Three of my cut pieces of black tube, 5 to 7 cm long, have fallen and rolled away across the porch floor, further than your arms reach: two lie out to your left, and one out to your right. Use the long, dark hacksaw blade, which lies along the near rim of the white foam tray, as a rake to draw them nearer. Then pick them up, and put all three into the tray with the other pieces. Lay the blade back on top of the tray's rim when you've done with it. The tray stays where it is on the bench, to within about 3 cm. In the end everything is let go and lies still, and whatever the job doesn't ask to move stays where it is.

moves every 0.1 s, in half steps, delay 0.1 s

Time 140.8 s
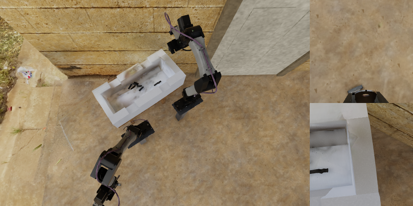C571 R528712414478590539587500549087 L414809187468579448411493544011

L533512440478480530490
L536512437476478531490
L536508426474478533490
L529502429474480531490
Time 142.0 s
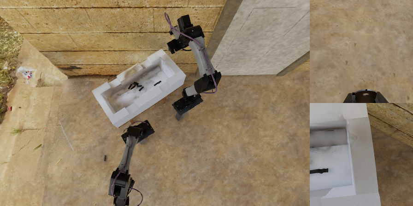C571 R528712414478590539587500549087 L433831163470550419406470516011

L530516454475480527490
L526508467481482520490
L520496494490488514490
L514486511496492509490
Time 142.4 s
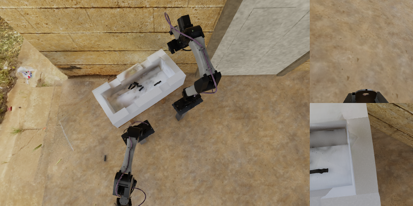C571 R528712414478590539587500549087 L435836158472541413408462512011

L511486521498494508490
L511486523499494506490
L510482517499496504490
L509482514
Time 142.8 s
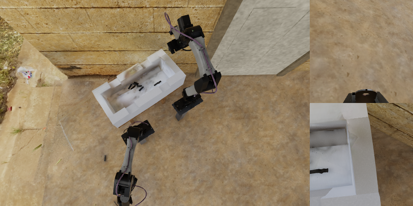C571 R528712414478590539587500549087 L436837162472541413409460510011

L507480514
L507480514502498500490
L505480512
L505480503
